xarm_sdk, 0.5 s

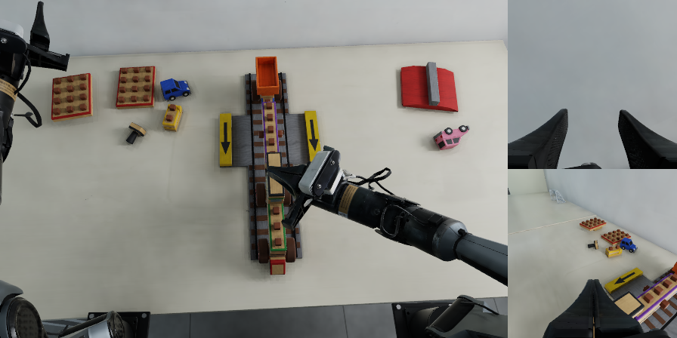R 264 -10 208, 51 82 -28, 85 -53 0, 0. L 443 370 434, 99 -5 11, 1 -86 -51, 57. Camera -25 34 827, 43 -1 -90, -3 -100 0
right.set_servo_cartesian([263.6, -10.4, 207.7, -179.8, -74.0, 58.1])
right.set_gripper_position(0)
left.set_servo_cartesian([442.9, 369.8, 434.1, -77.4, -58.4, -103.9])
left.set_gripper_position(481)

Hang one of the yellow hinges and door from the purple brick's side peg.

right.set_servo_cartesian([260.3, -12.1, 209.1, -181.2, -75.0, 60.1])
left.set_servo_cartesian([453.0, 438.2, 444.5, -77.6, -60.5, -91.7])
left.set_gripper_position(491)
